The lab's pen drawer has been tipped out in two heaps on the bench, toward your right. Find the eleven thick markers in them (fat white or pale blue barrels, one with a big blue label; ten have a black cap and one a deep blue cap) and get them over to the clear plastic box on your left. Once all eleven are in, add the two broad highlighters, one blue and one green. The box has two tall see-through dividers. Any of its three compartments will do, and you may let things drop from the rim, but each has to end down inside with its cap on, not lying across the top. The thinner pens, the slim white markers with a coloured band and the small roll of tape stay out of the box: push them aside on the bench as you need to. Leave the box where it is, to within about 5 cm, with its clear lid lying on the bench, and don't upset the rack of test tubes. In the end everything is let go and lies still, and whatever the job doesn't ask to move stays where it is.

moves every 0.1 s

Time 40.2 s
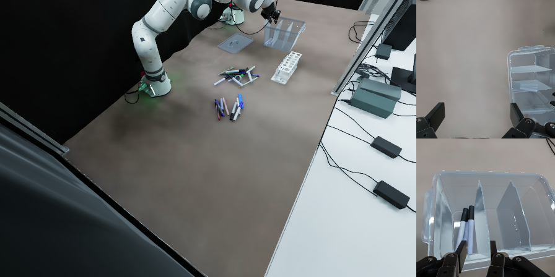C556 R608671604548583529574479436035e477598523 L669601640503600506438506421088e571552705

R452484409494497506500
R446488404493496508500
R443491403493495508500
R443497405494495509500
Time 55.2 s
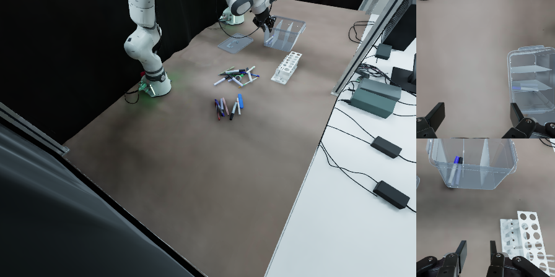C556 R583656544543585529579479443035e450562493 L669601640503600506438506421088e571552705

R442514415489494509500
R443514416489494509500
R443513417490494510500
R444513417491493510500
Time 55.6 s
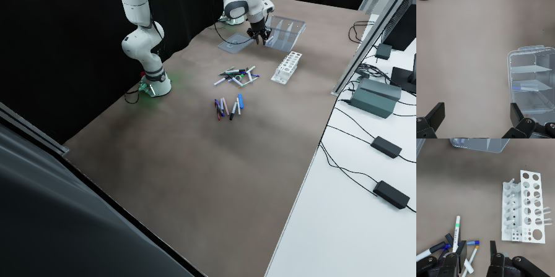C556 R570660518532592522585482450035e440557491 L669601640503600506438506421088e571552705

R446512417491493509500
R447512416491493509500
R448512418492494508500
R448512419493494508500
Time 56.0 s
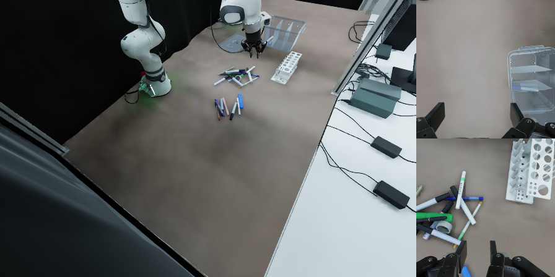C556 R557664491521597515589487457035e434555490 L669601640503600506438506421088e571552705

R449511419493494508500
R449511419492493508500
R450513418492493508500
R450514419492493508500
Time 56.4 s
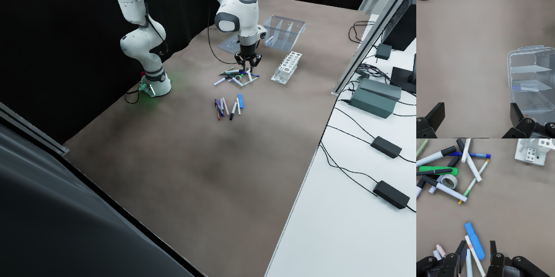C556 R545668466512599509592492461035e431554488 L669601640503600506438506421088e571552705

R451520421493493508500
R453525423494493507500
R456536428495493507500
R460547432496493506500
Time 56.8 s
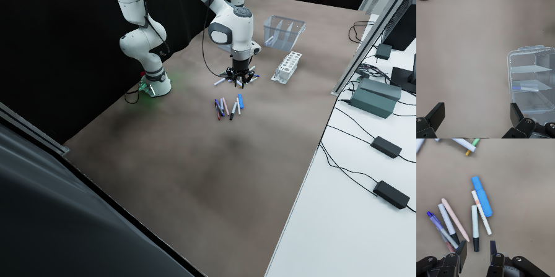C556 R531674440503600501594497465035e431555483 L669601640503600506438506421088e571552705

R469554445498494505500
R478557455500495503500
R487547472501495501500
R494535484501496499500
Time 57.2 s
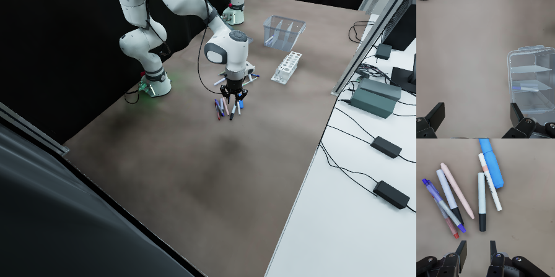C556 R523688426499600500594501467035e435558475 L669601640503600506438506421088e571552705

R499520493501496499500
R501509498500496498500
R501503499500496498500
R501502499500497498500
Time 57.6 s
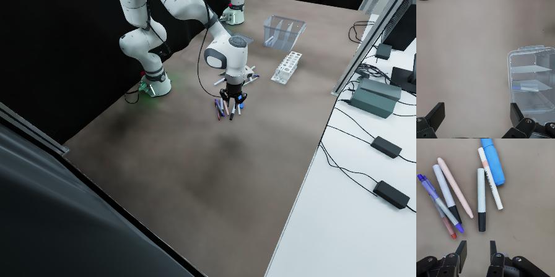C556 R523691425499600500595501468035e436559473 L669601640503600506438506421088e571552705

R501502499500497499500
R500502500500497499500
R500502500
R500502500
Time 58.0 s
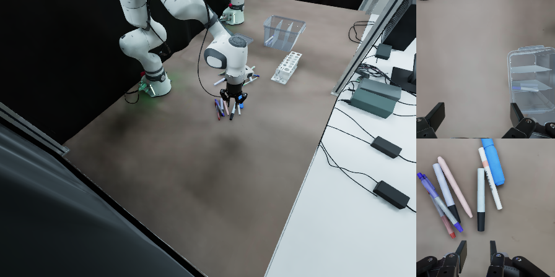C556 R523691425499600500595501470035e436559472 L669601640503600506438506421088e571552705

R499503500
R499503501
R499503501
R499502502
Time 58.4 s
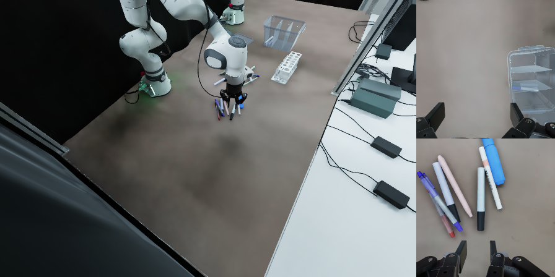C556 R523691425500600500596500470035e436559472 L669601640503600506438506421088e571552705

R499501502
hold
hold
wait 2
R501518500
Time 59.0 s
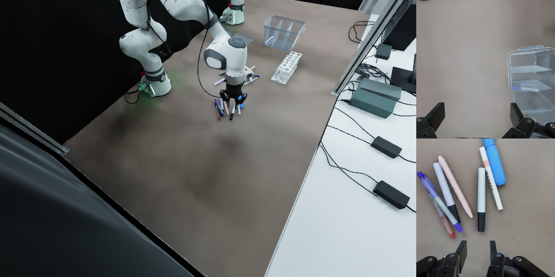C556 R523692425500600500596500471035e437560472 L669601640503600506438506421088e571552705

R501536499
R501553498
R501563497
R501558496
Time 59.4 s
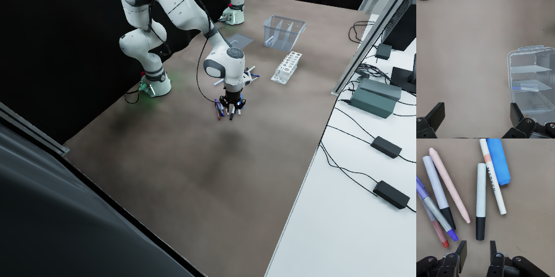C556 R523705426501600501596499472035e440563466 L669601640503600506438506421088e571552705

R502548497
R502532498
R502520498498502501500
R503509497498502501500
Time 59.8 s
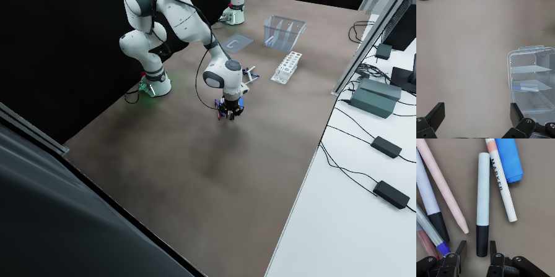C556 R522716426501600502596500472035e445568461 L669601640503600506438506421088e571552705

R503503496497502501500
R503500495497502501500
R503500496498502501500
R502500496498502502500
